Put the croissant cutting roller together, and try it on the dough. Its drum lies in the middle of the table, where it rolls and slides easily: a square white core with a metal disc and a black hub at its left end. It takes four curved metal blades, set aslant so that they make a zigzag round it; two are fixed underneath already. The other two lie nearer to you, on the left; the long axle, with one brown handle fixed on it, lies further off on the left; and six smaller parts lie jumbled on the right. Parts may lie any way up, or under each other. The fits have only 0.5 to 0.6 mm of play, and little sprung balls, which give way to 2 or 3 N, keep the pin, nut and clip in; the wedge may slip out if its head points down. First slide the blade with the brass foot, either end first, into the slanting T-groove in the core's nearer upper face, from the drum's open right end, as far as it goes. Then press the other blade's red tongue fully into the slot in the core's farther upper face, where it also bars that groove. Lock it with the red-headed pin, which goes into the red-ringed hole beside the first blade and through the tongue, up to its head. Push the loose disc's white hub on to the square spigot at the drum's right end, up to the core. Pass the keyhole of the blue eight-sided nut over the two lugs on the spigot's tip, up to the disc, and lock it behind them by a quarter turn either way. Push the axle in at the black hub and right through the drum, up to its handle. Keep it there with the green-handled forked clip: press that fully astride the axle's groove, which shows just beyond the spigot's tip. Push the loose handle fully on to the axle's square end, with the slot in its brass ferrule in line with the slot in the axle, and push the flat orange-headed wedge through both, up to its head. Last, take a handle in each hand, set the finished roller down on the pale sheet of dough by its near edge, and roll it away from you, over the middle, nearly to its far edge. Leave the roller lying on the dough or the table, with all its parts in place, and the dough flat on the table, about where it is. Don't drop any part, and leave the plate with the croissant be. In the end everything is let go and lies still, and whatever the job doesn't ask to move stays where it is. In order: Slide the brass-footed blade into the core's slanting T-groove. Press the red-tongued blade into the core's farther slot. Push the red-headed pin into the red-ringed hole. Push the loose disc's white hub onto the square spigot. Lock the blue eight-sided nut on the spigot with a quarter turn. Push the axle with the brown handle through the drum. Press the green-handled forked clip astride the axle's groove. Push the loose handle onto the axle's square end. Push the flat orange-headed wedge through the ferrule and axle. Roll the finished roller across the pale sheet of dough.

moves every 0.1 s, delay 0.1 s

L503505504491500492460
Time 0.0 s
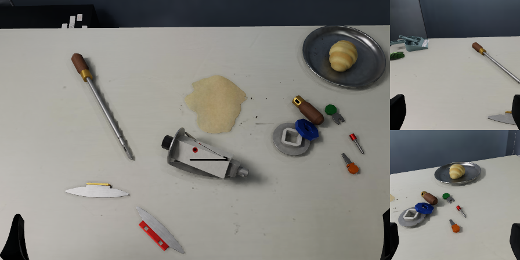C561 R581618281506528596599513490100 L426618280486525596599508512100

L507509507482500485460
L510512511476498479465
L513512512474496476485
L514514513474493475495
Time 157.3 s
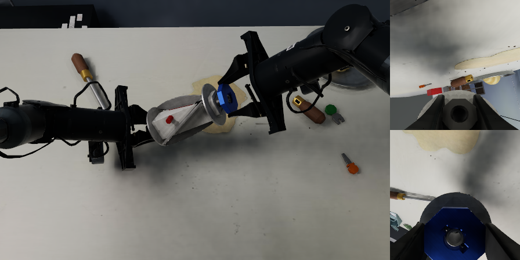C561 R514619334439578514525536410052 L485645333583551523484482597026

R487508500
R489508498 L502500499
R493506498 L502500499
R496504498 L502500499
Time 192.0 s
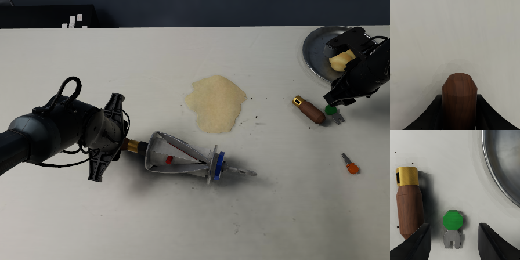C561 R577647353488597521586500551041 L462654330506594533523467591028

hold
R502511498
R504523496500501501500
R503529497
R501530502
R498522504
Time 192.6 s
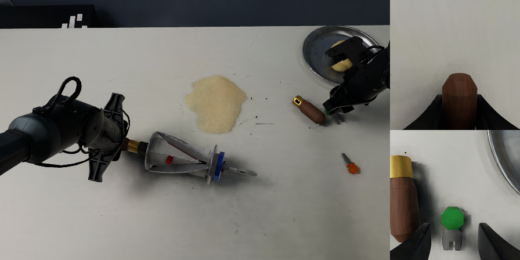C561 R578653352488597519586500551041 L462654330506594533523467591028

R497516504
R496513503
R496512503
R496509502
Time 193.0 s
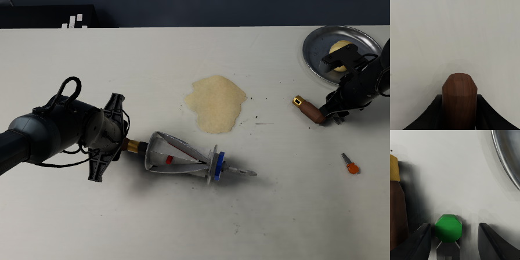C561 R579658353488597520587500550041 L462654329506594533523467591028

R496506501
R495504501
R495504501
R496503500
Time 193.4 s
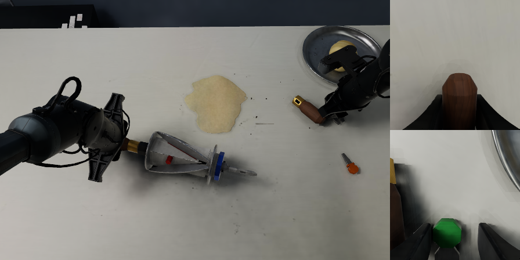C561 R579659354488597520587500550041 L462654329506594533523467591028

R497503499
R498503498
R498503498
R499503498
R500503498
R500503498
R500502498
R500502498
R500502498
R500502498
R500502498
R500502498
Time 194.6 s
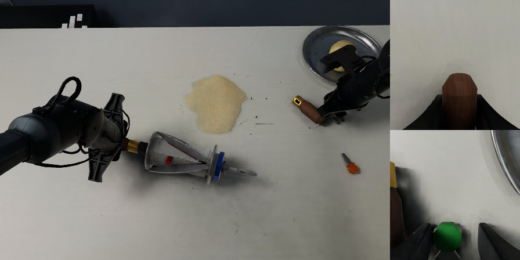C561 R578659354488597522587500550041 L462654329506594533523467591028

R500502498
R500502498
R500502498500500500460
R500502498500500500460
R500502498499499500475
R500502498499499500478
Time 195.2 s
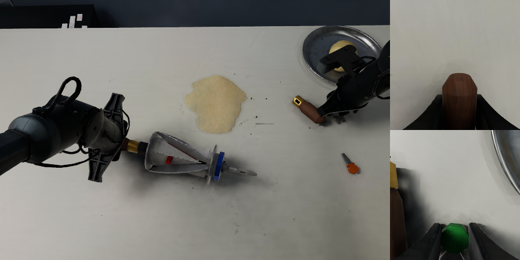C561 R578659354487597522587500550024 L462654329506594533523467591028

R500502498499499500478
R500502498499499500478
R500502499
R500502498
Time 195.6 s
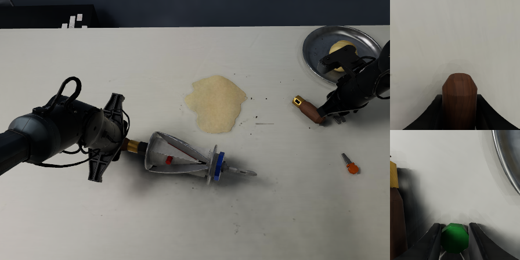C561 R578659354487597522586500551024 L462654329506594533523467591028

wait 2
R502495488499493499490
R505489478498485498490
R508490464497476498490
R513491457497471497490
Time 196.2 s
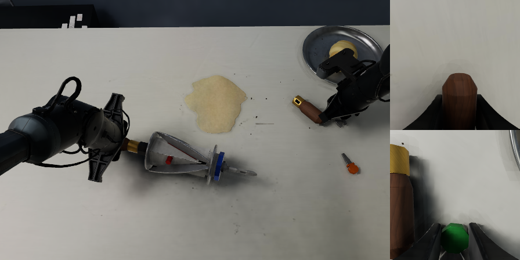C561 R578659350486597520581499559024 L462654329506594533523467591028

R512491457499468498490
R509491459500468499490
R495490470500468500490
R483490479500468501490
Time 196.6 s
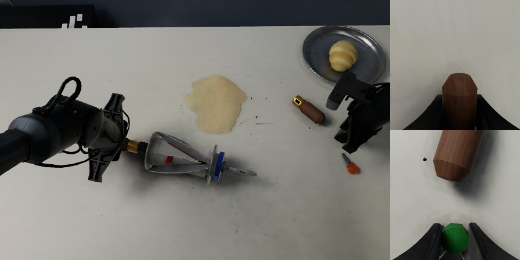C561 R580659336482598511555500584024 L462654329506594533523467591028

R469490490501468501490
R458489496501467502490
R455490500502470502490
R458490504503472502490
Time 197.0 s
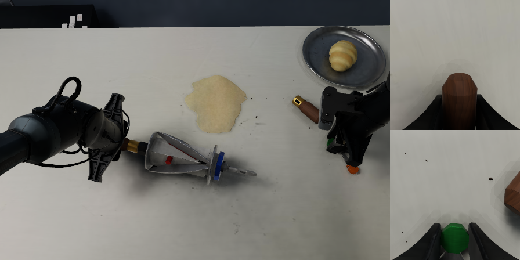C561 R572659331478598502521503598024 L462654329506594533523467591028

R472495507503482502490
R484500507503489501490
R493499507503496501490
R496498507
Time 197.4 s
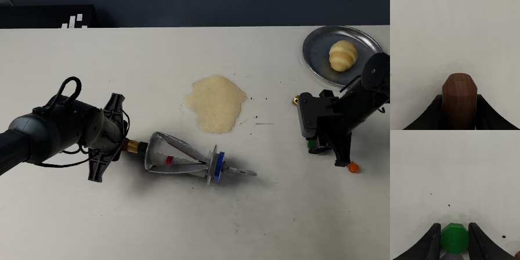C561 R563659331477597498501503600024 L462654329506594533523467591028

R497499507
R497498507
R497498507
R498498507
R498498507
R498498507
R498498507
R497498506
R497498507
R498499507
R498498507
R497498506502500500516
R498498507502500500516
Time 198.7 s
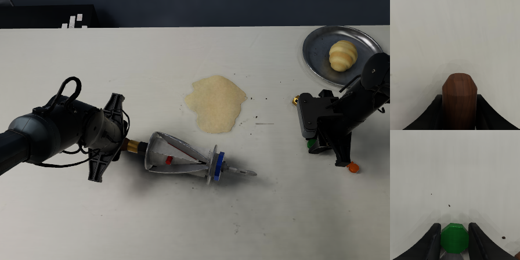C561 R563659331477597498500503600025 L462654329506594533523467591028

R498498507502500500512
R498499509503500500500
R499499509503501500500
R499499509503501500500
R501482508503500496509
R504465507502500493509
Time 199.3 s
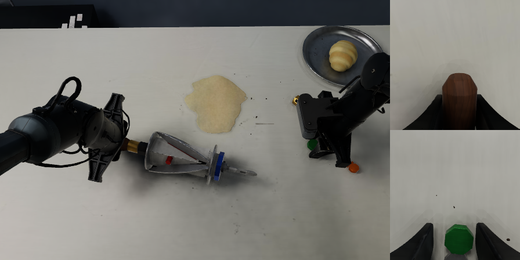C561 R563659330476597496499504600039 L462654329506594533523467591028

R502464508502500484505
R501464509503499477500
R500467510507501472500
R497470510509501471500
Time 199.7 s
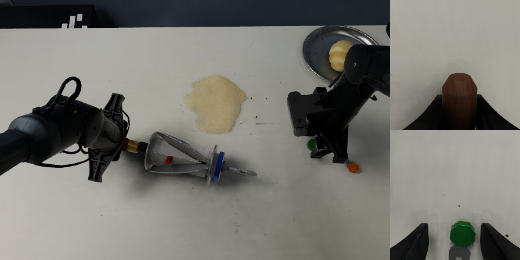C561 R562655329494599492498508600046 L462654329506594533523467591028

R497471511512502471500
R497470512515502471500
R500473513513502481500
R501476513511502491500
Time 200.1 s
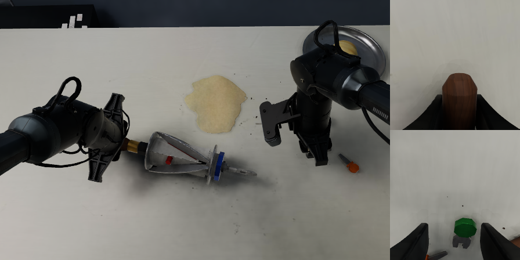C561 R559652328526597498497503600046 L462654329506594533523467591028

R503479513508502498500
R502480513507502500500
R501481512507501500500
R501481512507501500500
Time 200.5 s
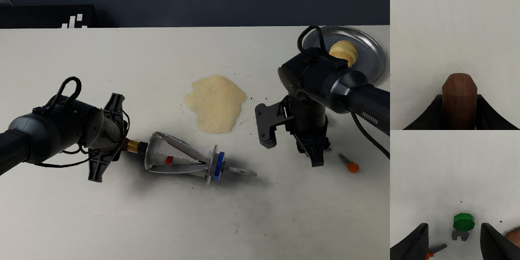C561 R559651328531595500498501600046 L462654329506594533523467591028

R501483510506501501500
R501488507504501501500
R501494504
R501498501
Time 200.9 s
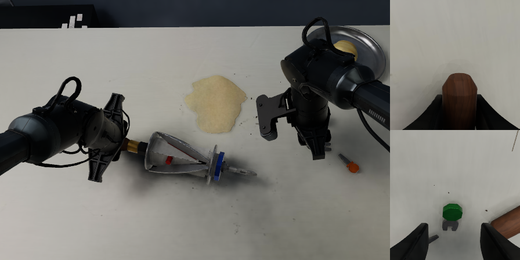C561 R559647331530595505498496600046 L462654329506594533523467591028

hold
hold
R507511500498505502500
R514522499495510504500
R514528498494509503500
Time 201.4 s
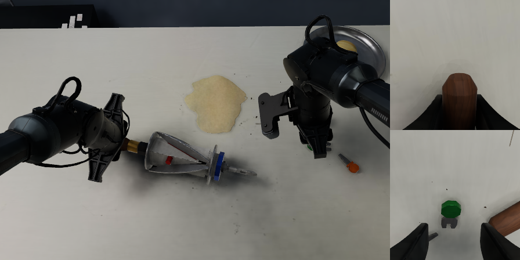C561 R561647331530595504501496600046 L462654329506594533523467591028

R510533497493506501500
R503528498495503501500
R499523500497501501500
R499519501
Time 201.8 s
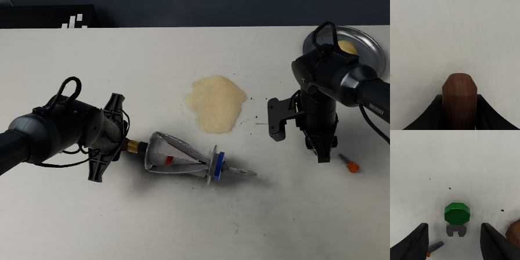C561 R565655330530595495508503600046 L462654329506594533523467591028

R498518501
R498515501
R498512499
R499510498
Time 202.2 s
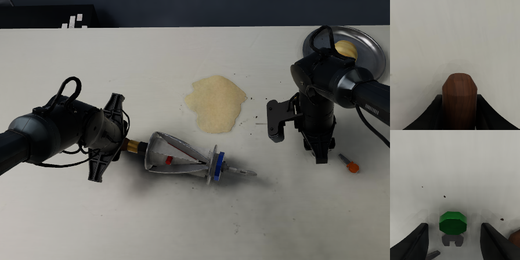C561 R565657331530595496508502600046 L462654329506594533523467591028

R499510498
R498510498
R498510497
R498508497
R499505498
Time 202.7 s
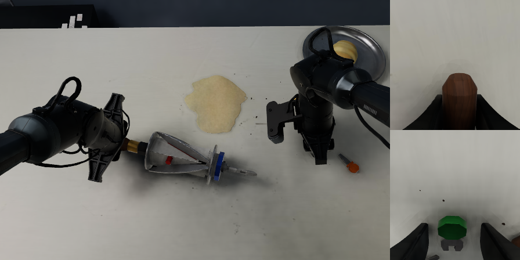C561 R565659331530595495508502600046 L462654329506594533523467591028

R499504498
R499504497
R500503497
R500503497
R500503497
R500503497
R500503498
R500503498
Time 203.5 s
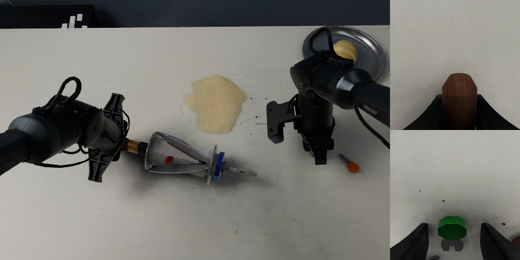C561 R565659331530595495509502600046 L462654329506594533523467591028

R500502498
R500502498
R500503498
R500503498
R500503498499500500460
R500502498499500500460
R500502496499500500470
R500502495498500499477
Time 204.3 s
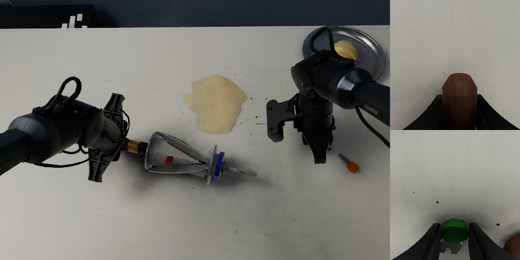C561 R565659332529596497508500600024 L462654329506594533523467591028

R500502495498500499477
R500502496498500500477
R500502495
R500501496
R500501497
R499501497
R499501497
R500501497
R500501497
R500501497
R500501497
R499501497
R499501497
R500501497
R500501497
R498485497502499500490 L502500500
R497469497505498499490 L503500500
R488467495514493499490 L504500499
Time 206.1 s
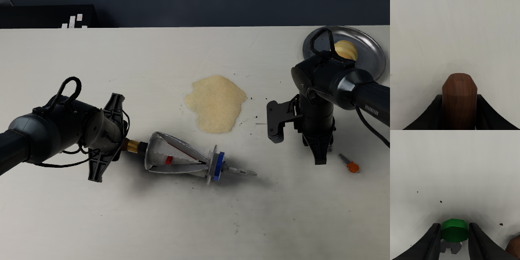C561 R565659330529596496508502600024 L462654329506594533523467591028

R480465500525488499490 L505499499
R473467507534485503490 L505499500
R469470513538483507490 L504500500
R466471513537483513490 L503499500
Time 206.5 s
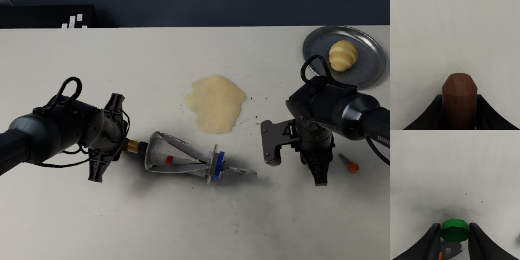C561 R560654322529595514497486599024 L462654329506594533523467592028

R465470512535483518490 L503499500
R462469511531486524490 L503500500
R459468510527487529490 L503500500
R458468509522491533490 L503499500
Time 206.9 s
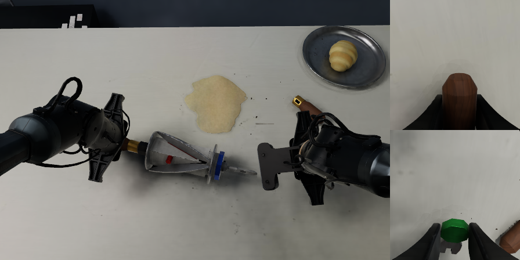C561 R552652320509590543489458590024 L462654329506594533523467592028

R459467507518495535490 L503500500
R461466506515497536490 L503500500
R461466505513499538490 L502500500
R460465504509497538490 L502500500
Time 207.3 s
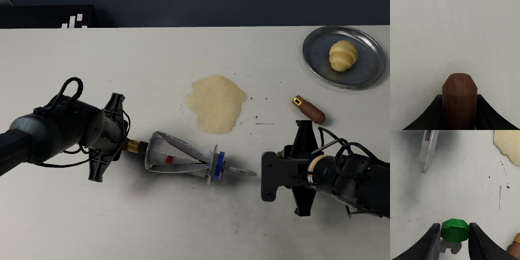C561 R542650317478582553503446584024 L462654330505594533523467591028

R459464503507494538490 L502500500
R460465501504491537490 L502500500
R461467498501489536490 L502500500
R463470496497488534490
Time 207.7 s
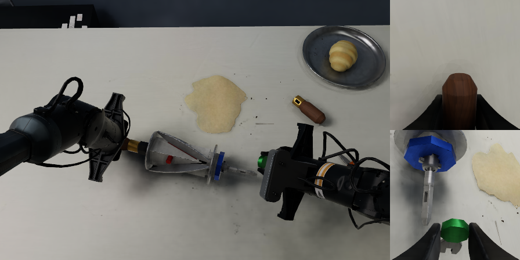C561 R532646315447567552522451585024 L462654330505594533523467591028

R465471495494487533490
R467472494492485532490
R467471494491484532490
R474474495495486523490 L500500499500497499490
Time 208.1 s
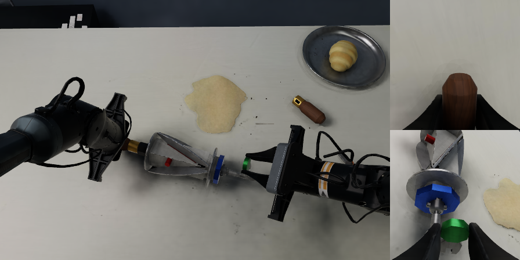C561 R524643312424551540529472592024 L463654329505594533527467591028

R482477497500490514490 L500500500500496499490
R488480498503493507490 L500500500500496498490
R490482499504494504490 L500500500500496498490
R490482498504494504490 L500500500500496498490
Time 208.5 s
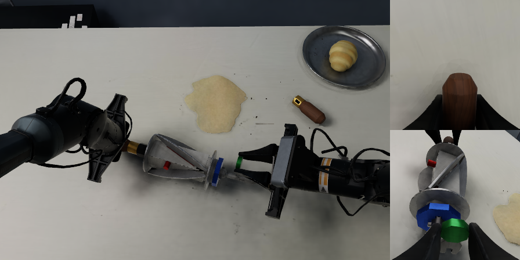C561 R521641312416543534528481594024 L463654329504595532527468591028

R491482498505494504490 L500500501501496498490
R492485498504495503490 L500500501501497499490
R493488498503496503490
R498493501503498501490 L501498502
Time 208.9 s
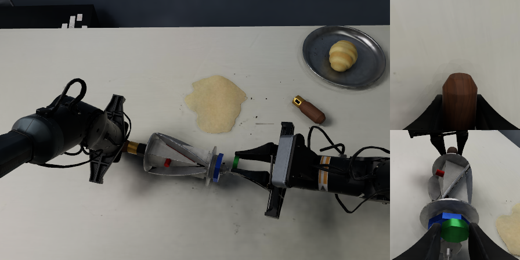C561 R518639310413540529523481595024 L462654329504595532520468592028

R502495507503501500490 L501498501501505501490
R503496508502503500490 L501498501501506502490
R504498507 L500498501501505502490
R504500505 L500499500500503501490
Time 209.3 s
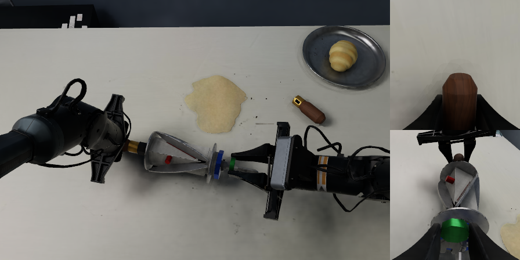C561 R517637309412539527521480596024 L463654329505594533520467592028

R503501504
R502501503
R501501501
hold
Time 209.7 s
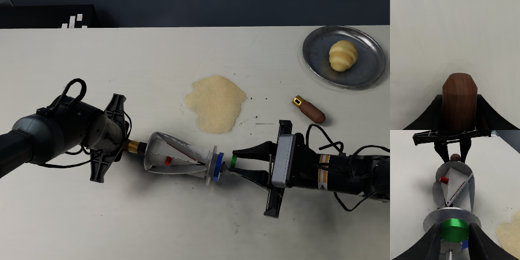C561 R518637311412539529523480595024 L463654329505594533523467592028

hold
hold
hold
hold
